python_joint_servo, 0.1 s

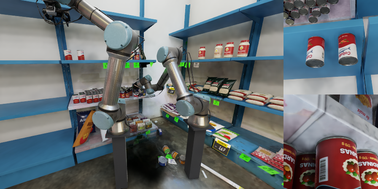R joints 115 -56 109 -195 -62 -20, 549 230 477, 44 73 -53, -85 52 0, 53. L joints 160 -105 70 -94 -137 43, 199 656 1051, 84 14 -53, -17 99 0, 66. Camera -771 231 794, 96 -12 -26, -13 -99 -1
right.servo_j([2.002, -0.983, 1.900, -3.408, -1.077, -0.346])
right.gripper.move(0.053)
left.servo_j([2.791, -1.839, 1.229, -1.635, -2.400, 0.744])
left.gripper.move(0.066)

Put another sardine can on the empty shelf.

right.servo_j([2.005, -0.994, 1.897, -3.396, -1.079, -0.344])
right.gripper.move(0.022)
